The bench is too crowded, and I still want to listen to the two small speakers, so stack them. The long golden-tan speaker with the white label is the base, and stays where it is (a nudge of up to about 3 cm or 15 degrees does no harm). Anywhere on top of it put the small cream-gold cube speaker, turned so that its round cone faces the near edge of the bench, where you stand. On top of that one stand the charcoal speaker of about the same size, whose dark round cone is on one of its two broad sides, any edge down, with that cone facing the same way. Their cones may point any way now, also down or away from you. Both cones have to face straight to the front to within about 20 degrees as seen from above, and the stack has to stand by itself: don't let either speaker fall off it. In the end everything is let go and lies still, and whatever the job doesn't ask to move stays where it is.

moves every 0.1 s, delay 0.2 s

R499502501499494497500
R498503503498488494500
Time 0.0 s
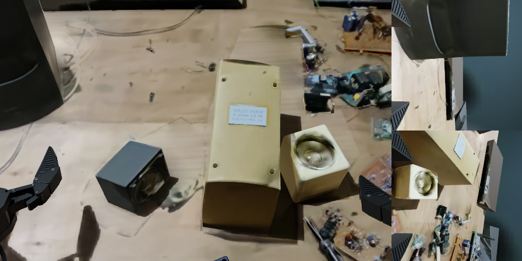C556 R574657339471556578593498536108e583653218 L434663354509526596600501491108e431660207

R495509508495482490500
R492514513494479487500
R490516520493477486500
R488518522492477486500
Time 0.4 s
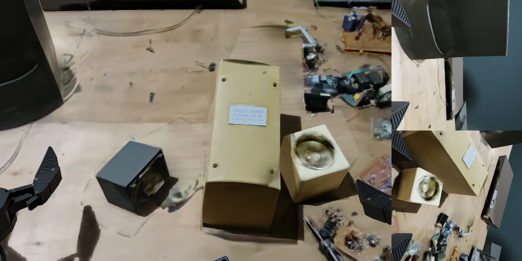C556 R572660342462564567582490557108e594647223 L434663354509526596600501491108e431660207

R488515524492478486500
R488514523492478486500
R489511521493478486500
R491508520493478486500
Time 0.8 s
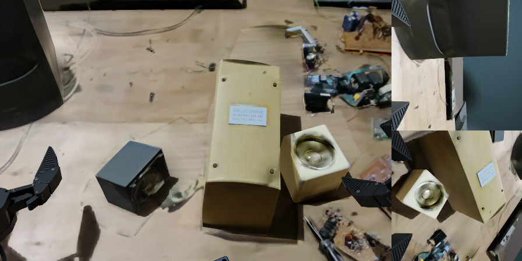C556 R566667350457578546556484581108e606635238 L434663354509526596600501491108e431660207

R494506518493478486500
R495503517493478486500
R496503513493478487500
R496502511493477488500
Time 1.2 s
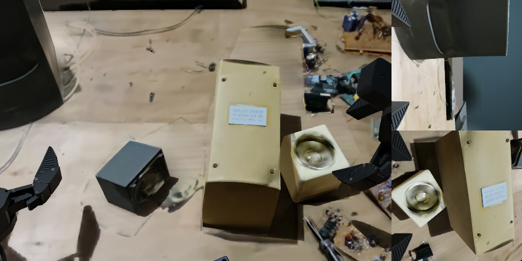C556 R562671355462589523524485596108e606623255 L434663354509526596600501491108e431660207

R498502509494477488500
R498502508495478489500
R499503505495480490500
R499504503496482491500e483478523
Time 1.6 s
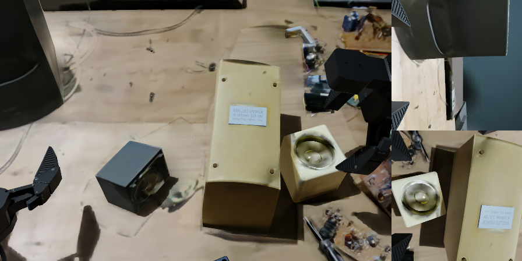C556 R560673357473596504489493599108e599615268 L434663354509526596600501491108e431660207

R500503503497486493500e488481518
R501502502498489495500
R500501501499494498500
hold
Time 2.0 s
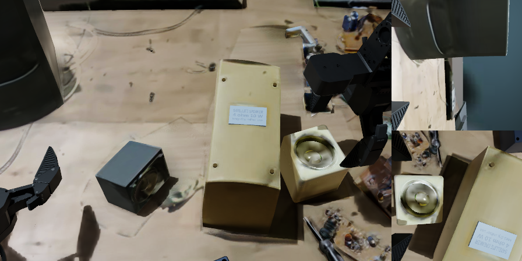C556 R560675358483598495467499595108e593609275 L434663354509526596600501491108e431660207

hold
hold
hold
R499510502500503499500
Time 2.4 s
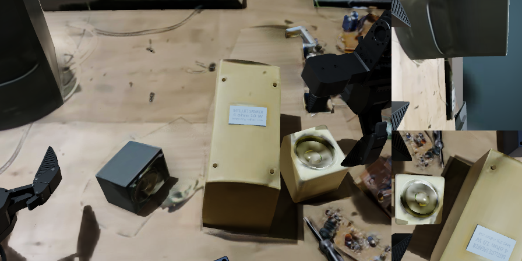C556 R560675358483598494466500594108e591609276 L434663354509526596600501491108e431660207

R498521504500505499500
R497528501499503499500
R497529498
R498518498
R499516497
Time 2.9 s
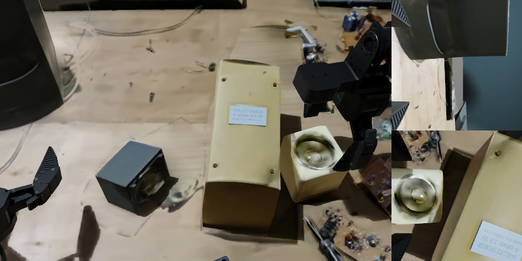C556 R558683359484599495470500595108e588610277 L434663354509526596600501491108e431660207

R499516499
R498519497
R499512498
R500510498e500498501
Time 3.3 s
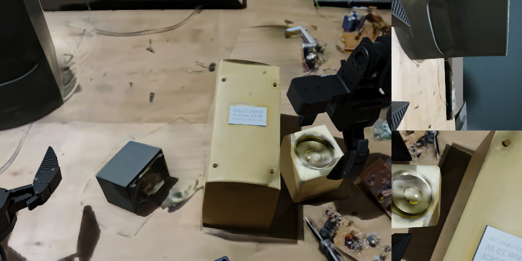C556 R557689359484599495470500595108e586612277 L434663354509526596600501491108e431660207

R500509499e500497501
R502508499
R501507500
R498508500
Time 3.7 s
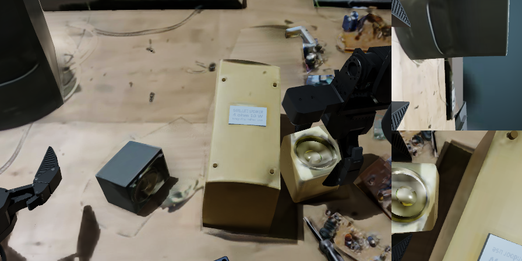C556 R557693358484599495470500595108e585612278 L434663354509526596600501491108e431660207

R497508499
R498507499
R499505499500500500460
R500503499500500500460
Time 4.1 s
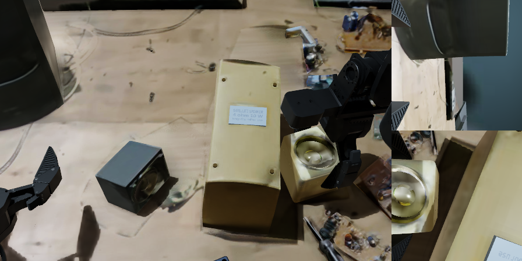C556 R556695359484599495470500595108e584612278 L434663354509526596600501491108e431660207

R501502499500500500460
R500502499500500500460
R500501499500500500460
R500501499500500500460
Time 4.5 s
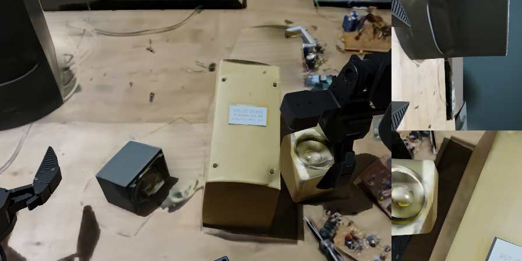C556 R556695359484599495470500595095e584612278 L434663354509526596600501491108e431660207

hold
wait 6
R505494498
R510487497499501501490
R515470499501500499490
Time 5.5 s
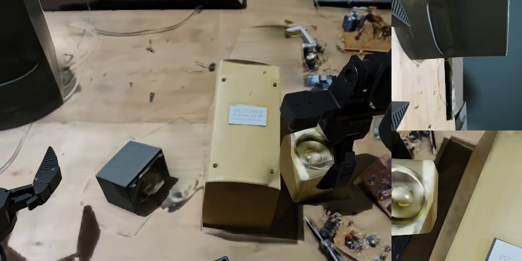C556 R557695358484599495470500595095e586612277 L434663354509526596600501491108e431660207

R516457502504498496490
R512449509510492491490
R510447514515487485490
R505447515518485484490
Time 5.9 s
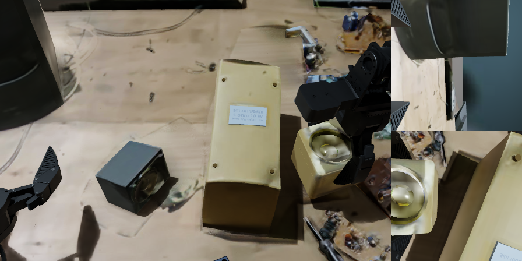C556 R563683357491600498466499594095e594609274 L434663354509526596600501491108e431660207

R503449515518485486490
R500454515518486487490
R496456516519486487490
R490460514519485487490e515485493
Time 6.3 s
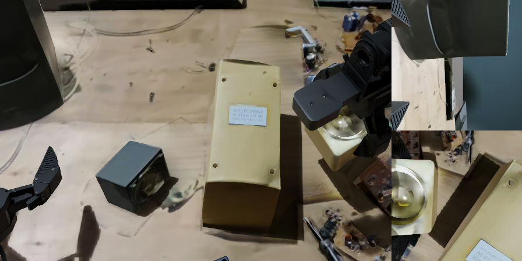C556 R565665363509597523446485583095e602604271 L434663354509526596600501491108e431660207

R488462512520485487490e514486493
R483466510520485487490
R479470508519485488490
R473475506519485488490
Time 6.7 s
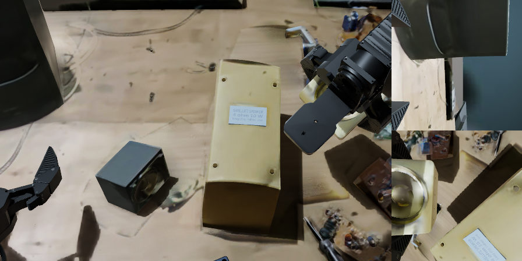C556 R560651367517584551427476564095e607601268 L434663354509526596600501491108e431660207

R472478505519486488490
R467484502518486488490
R466488501518485488490
R464492500518485488490
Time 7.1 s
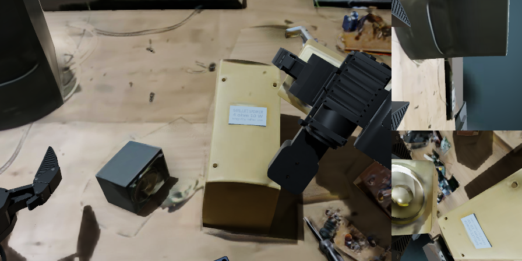C556 R549643369517564575412475541095e609602267 L434663354509526596600501491108e431660207

R464496498518485487490
R465502497517485487490
R468506496516485488490
R477508497514486489490
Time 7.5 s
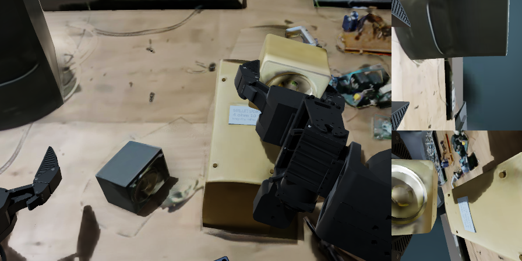C556 R535641368508539592403484516095e608605266 L434663354509526596600501491108e431660207

R484510498512488490490
R493509500509491492490
R498508501507493493490
R501501502505497496490
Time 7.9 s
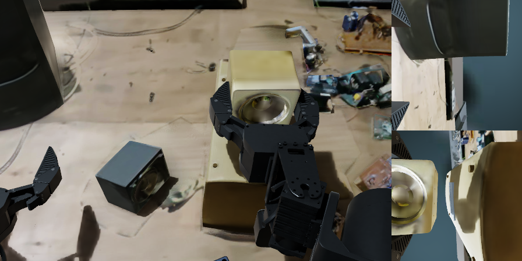C556 R527646367495523597400496496095e607609265 L434663354509526596600501491108e431660207

R502498502
R501494503
R501494503
R500494503
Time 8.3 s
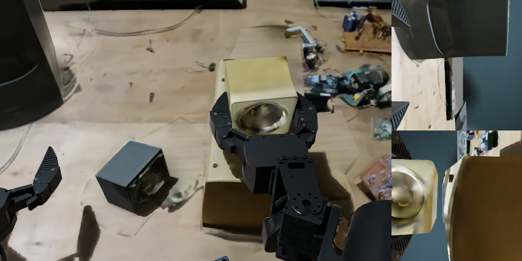C556 R528647367493520598400500493095e608609264 L434663354509526596600501491108e431660207

R500494503
R500494503
R500494502
R500494502
R500495502
R500495502
R500495502
R500495502
R500496502
R500498501
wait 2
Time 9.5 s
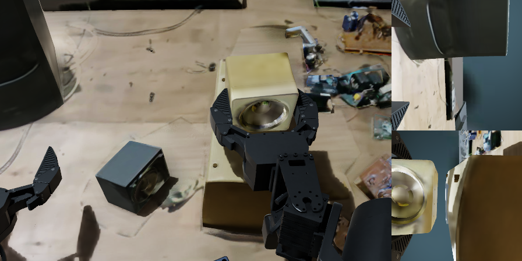C556 R528646367493519598400500493095e608609264 L434663354509526596600501491108e431660207

hold
R500503500
R500506500
R500507499
R499509498
R499509499
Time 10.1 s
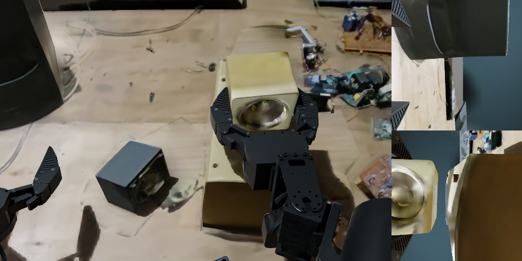C556 R528647368493518598400500493095e607610264 L434663354509526596600501491108e431660207

R499509499
R500509499
R499509499
R499508499
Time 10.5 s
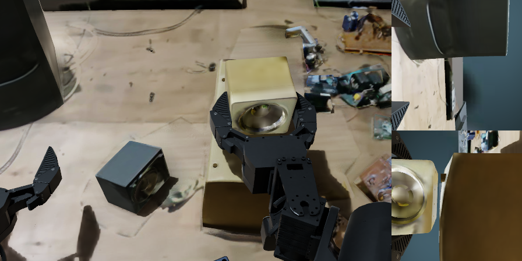C556 R528649368493518598400500493095e607611264 L434663354509526596600501491108e431660207

R499508498
R500510498
R500510498
R500512498
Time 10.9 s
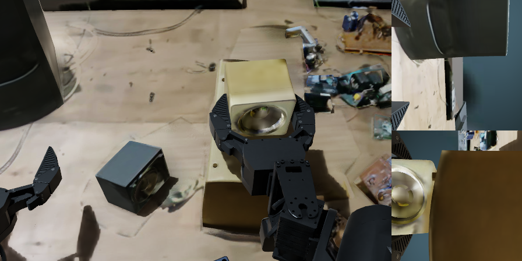C556 R528650368493517598400499493095e606612264 L434663354509526596600501491108e431660207

R500500500500500500490
hold
hold
hold
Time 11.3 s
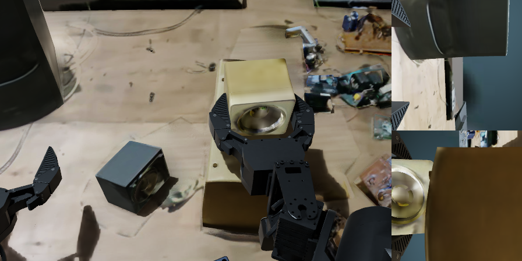C556 R527650368493517598400499493095e606612264 L434663354509526596600501491108e431660207

hold
R500501500500500500514
R500501500500500500513
R500501500500500500512
R500502500500500500507
R500502500
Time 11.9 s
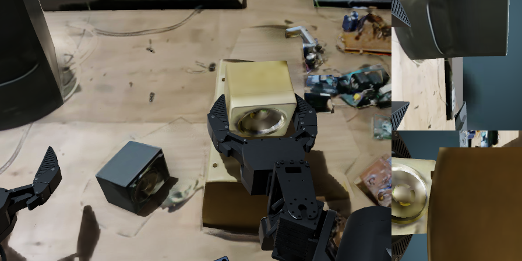C556 R527650368493516598400499493105e606612264 L434663354509526596600501491108e431660207

R500503499
R500503499
R500503499
R500502491 L508503495500507500500
R500501483 L516506489499513500500
R500500472 L527515476497517501500e468493486
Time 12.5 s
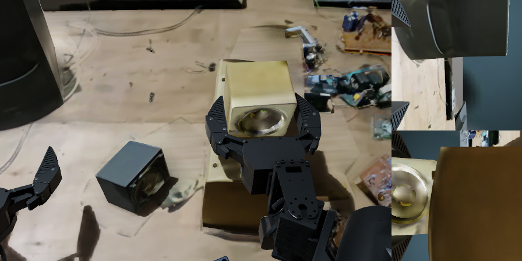C556 R528649368493516599400499493108e607612263 L436663354513525596599500486108e428659206

R501498466 L538520466496518501500e467492481
R501498465 L545525459494519502500
R500499467 L547525458493518501500
R500500472 L540524466492516500500
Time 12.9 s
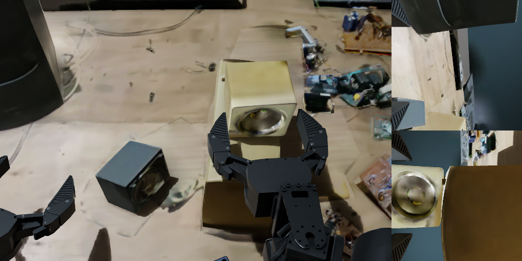C556 R529647356493516599400499493108e611611260 L450670342536531588593500462108e419657202

R500500476 L536523473491515499500
R500501487 L525517489492512500500
R500503495 L518513500493510500500
R500503498 L509505504497506500500
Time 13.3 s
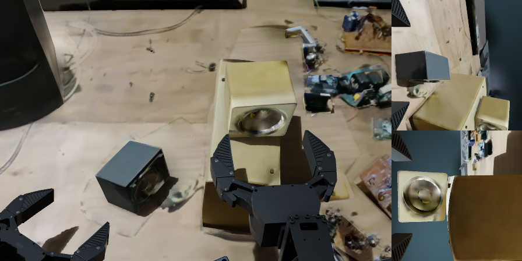C556 R529646348493516598400499493108e613610257 L465679332553540575583494444108e415656200

R500502498 L503502502
R500502499
R500502499
R501503499
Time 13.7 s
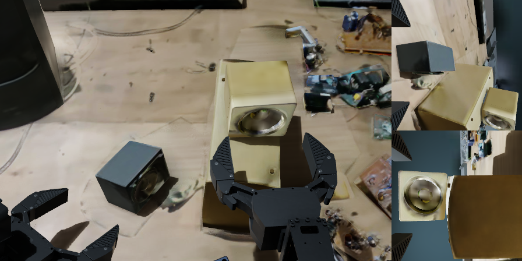C556 R529646347493516598400499493108e614610257 L467681333557542571580492441108e414655204

R501503499
R500503499
R500503499
R500503499
R500503499
R500503499
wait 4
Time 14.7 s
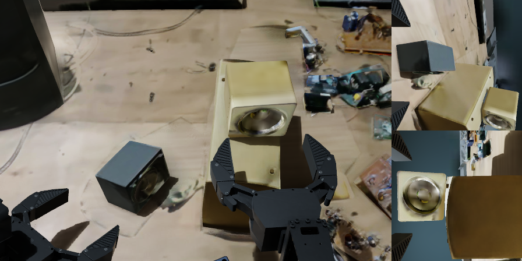C556 R529647347493516598400499493108e614610257 L467681333557542571580492440108e414655206

L502503511
L504507522500501500500
L510509525
L514511522
L517511517
L514509515
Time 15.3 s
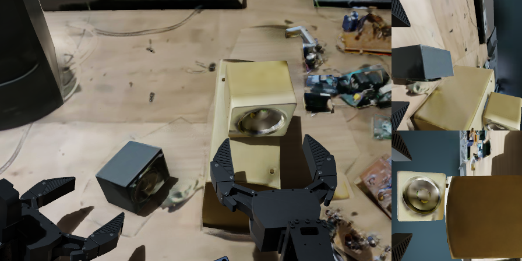C556 R529647347493516598400499493108e614610257 L470684342558542570579492439108e416656212

L511507512
L506504508
L505504506
L505503506
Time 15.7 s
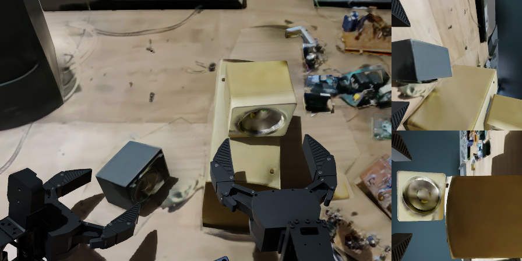C556 R529647347493516598400499493108e614610257 L474687346558542570579492439108e420656218

L506503506e499498509
L505503506e497497509
L504504506
L505504505
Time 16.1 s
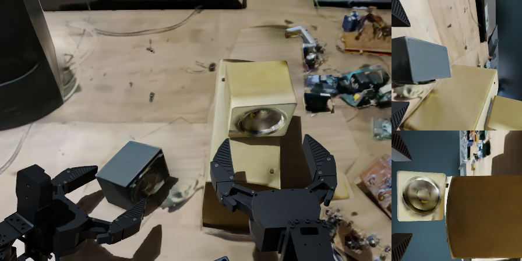C556 R529647347493516598400499493108e614610257 L476688349558542570579492440108e420656220

L505503505
L503502503500500500460
L501500502500500500460
L500500501500500500460
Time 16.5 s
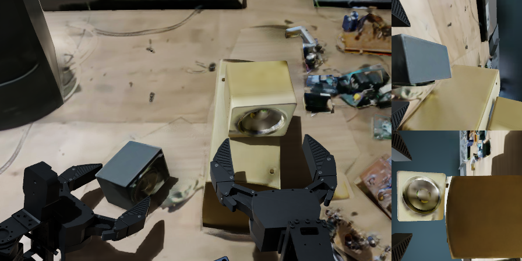C556 R529647347493516598400499493108e614610257 L477690350558542570579492439105e420655222

L501500500500500500460
L501500500500500500460
L501500500500500500460
L501500500500500500460
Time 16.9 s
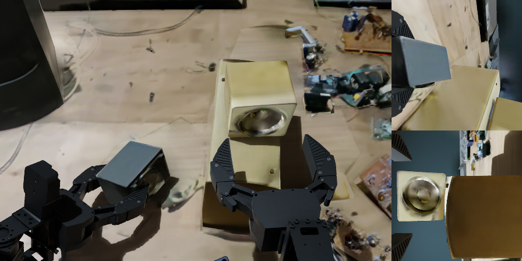C556 R529647347493516598400499493108e614610257 L477690351558542570579492439060e421655223

L501500500500500500460
L501500500500500500460
hold
hold
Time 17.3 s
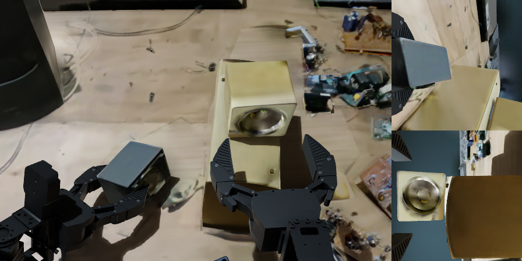C556 R529647347493516598400499493108e614610257 L477690351558542570579492439060e420655223

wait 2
L500491499
L500482499499501500490
L499461501502504498490
L498444504505507496490
L499434509507511495490
L501433512507514495490
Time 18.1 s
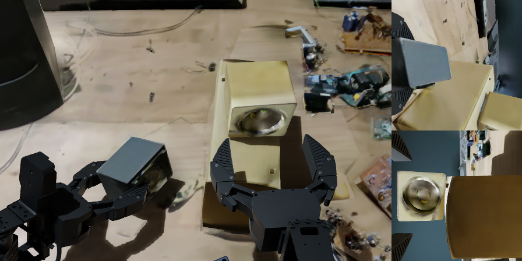C556 R529647347493516598400499493108e614610257 L478678350563541566575490435060e418653226

L505432516506515496490
L510433517504514497490
L519435515503514498490
L524437514503515499490
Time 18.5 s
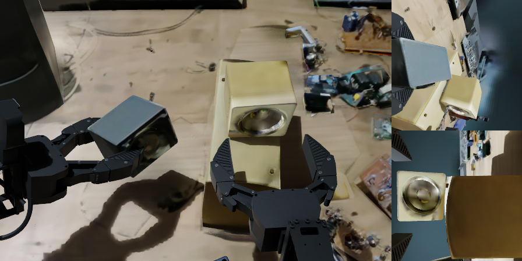C556 R529647347493516598400499493108e614610257 L481654354578533554559491420060e414646238

L533442513503515499490
L538445513502514500490
L545452510501513501490
L549456509501512502490
